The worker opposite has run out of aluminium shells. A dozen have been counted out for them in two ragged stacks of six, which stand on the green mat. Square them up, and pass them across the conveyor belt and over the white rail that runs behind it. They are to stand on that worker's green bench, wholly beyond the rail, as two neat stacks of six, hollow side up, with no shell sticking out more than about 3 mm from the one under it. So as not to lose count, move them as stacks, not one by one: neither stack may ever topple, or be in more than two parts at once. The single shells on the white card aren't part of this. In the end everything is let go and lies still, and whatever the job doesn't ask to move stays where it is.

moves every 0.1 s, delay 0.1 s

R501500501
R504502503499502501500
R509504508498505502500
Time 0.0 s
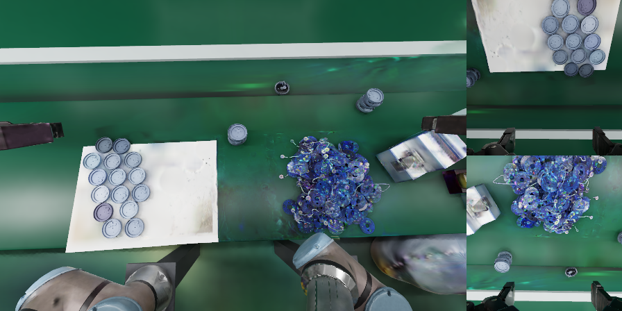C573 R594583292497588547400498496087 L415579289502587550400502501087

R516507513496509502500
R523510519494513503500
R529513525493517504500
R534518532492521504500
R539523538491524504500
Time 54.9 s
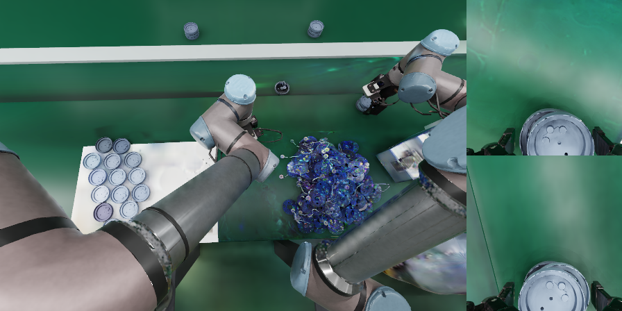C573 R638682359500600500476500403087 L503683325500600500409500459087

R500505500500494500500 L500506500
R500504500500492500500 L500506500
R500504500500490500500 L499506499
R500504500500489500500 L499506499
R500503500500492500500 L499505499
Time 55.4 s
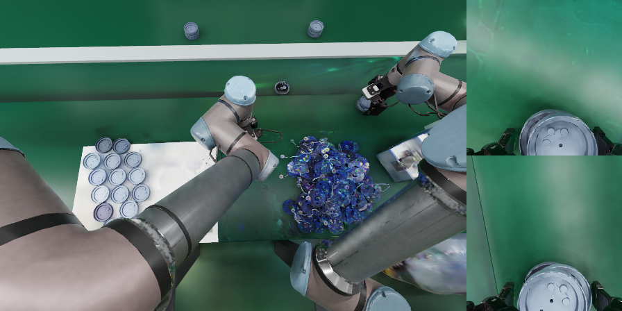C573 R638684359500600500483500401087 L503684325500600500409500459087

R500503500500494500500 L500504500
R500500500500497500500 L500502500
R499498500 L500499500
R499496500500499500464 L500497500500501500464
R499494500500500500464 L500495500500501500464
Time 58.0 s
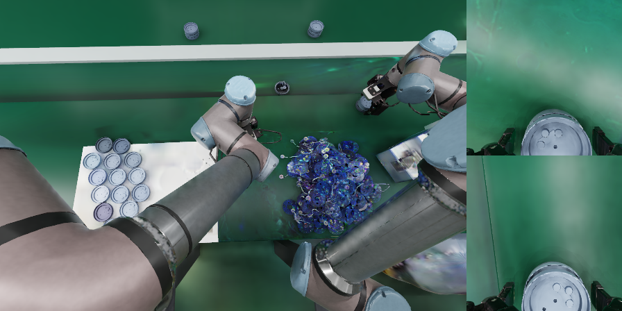C573 R638683360500600500484500401087 L503685325500600500407500464087

R500504499500584500500 L499503499500585501500
R500504499500592500500 L499503499500592501500
R500504499500597500500 L500503499500596501500
R500504498500595501500 L500502499500595501500
R499504498499593501500 L500502499500593501500
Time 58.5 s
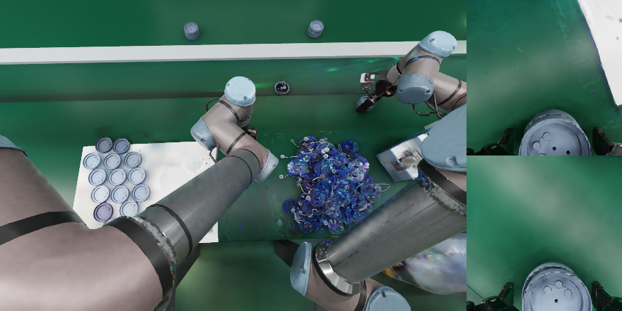C573 R639684360500600501418501442087 L503685325500600500409500542087

R499502498499573501500 L500500499500573500500
R499500498499553501500 L500499499500552500500
R500498499499533501465 L501497499500533500464
R500497499500518500465 L500495499500517500464
R501497499500509500465 L500495499500508500464
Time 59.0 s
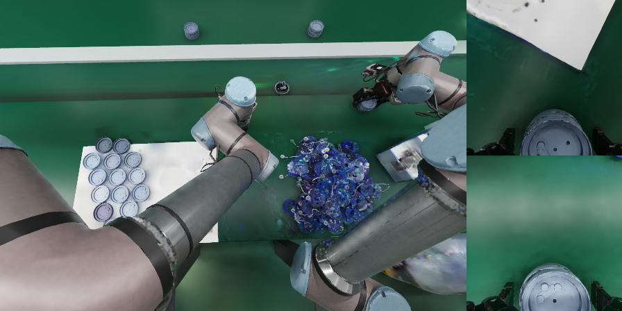C573 R638683359500600500400500505087 L503685325500600500455500589087

R501497500500504500490 L500497499500504500490
R501498500500502500472 L500498499500502500479
R500499499500501500487 L501499499500501500488
R500499500500524500513 L501499499500477500513
R500499500500548500513 L500499499500453500513
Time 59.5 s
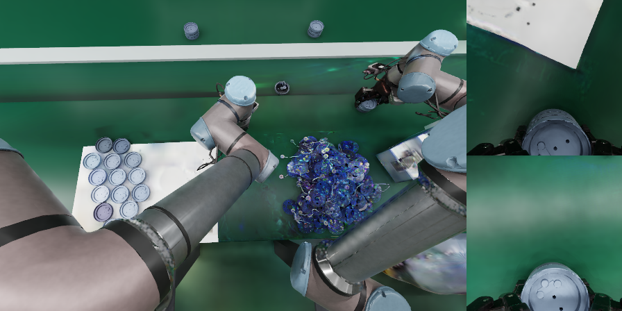C573 R638683359500600500401500512064 L503684325500600500459500591064

R500500499507546498513 L500500499504454495513
R500501499513537495513 L500501498509463490513
R500501499515522494512 L500501498511477488506
R500502498518511492500 L500502498514488486500
R500501498520505490500 L499501498516494485500
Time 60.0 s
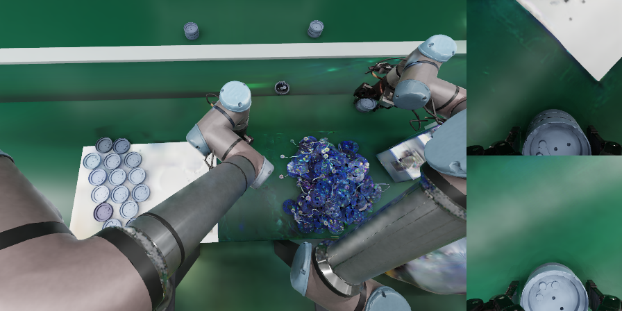C573 R638683359504600507412501547077 L503684325506600507429500570076

R500501498519502490500 L499501498516498486500
R499501498521501489500 L499501498517499485500
R499501498521501489500 L499501498518500484500
R499501498520500490500 L499500498517500485500
R499500498520500489500 L499500498517500485500
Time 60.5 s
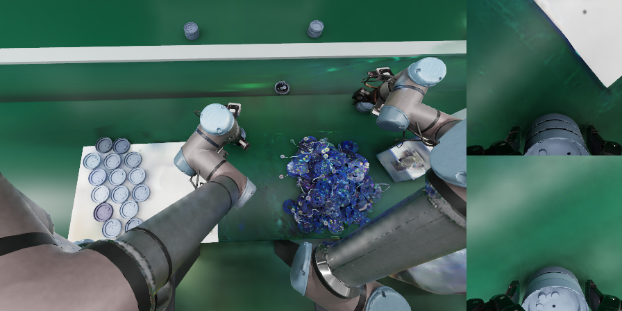C573 R638683359516595527413500550077 L502684325521595523426500567076

R499500497521500489500 L498502497517500485500
R499500497520500489500 L498502497516500486500
R499502497518500490500 L498502497513500488500
R499503497515500492500 L499501497510500491500
R499503497511500494493 L499501498506500494493
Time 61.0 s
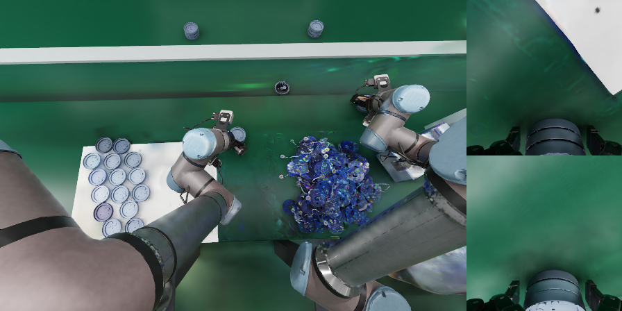C573 R638682359527585546413500550077 L502684324535585539426500567076

R499503498507500496493 L499501498504500497493
R499503498503500498490 L499502498502500498490
R499503498 L499502499
R499503498500500500490 L500502499500500500493
R499503498500500500494 L500502499500500500494
